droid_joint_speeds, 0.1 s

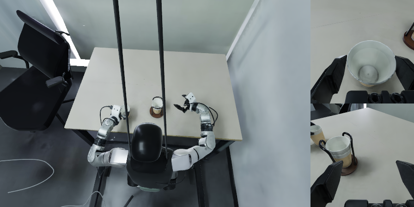R joints -47 -56 18 21 47 22 52, 389 -151 150, 56 76 -33, 81 -59 0, 82. L joints -8 53 7 -19 -48 40 -8, 336 198 84, 85 -32 -42, -35 -94 -1, 71. Camera -160 -25 1029, 51 2 -86, 7 -100 1

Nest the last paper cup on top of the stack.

[0.00, 0.00, 0.00, 0.00, 0.00, 0.00, 0.00, 0.00, 0.02, 0.00, 0.01, 0.00, 0.00, -0.02, -0.02, 0.18]
